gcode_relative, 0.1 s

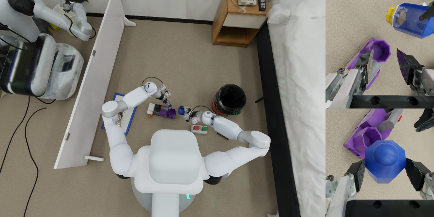R 449 -124 206, 39 59 -71, 71 29 64, 58. L 504 -19 218, -10 -55 -83, -82 -42 38, 40. Camera 29 30 1491, 32 1 -95, 5 -100 0

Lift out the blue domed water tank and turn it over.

T1 G91 G1 X-3.4 Y-9.7 Z0.1 A-2.7 B-5.1 C3.2 S17.3
T2 G91 G1 X-6.7 Y-14.9 Z3.9 A-1.2 B3.0 C5.7 S79.7
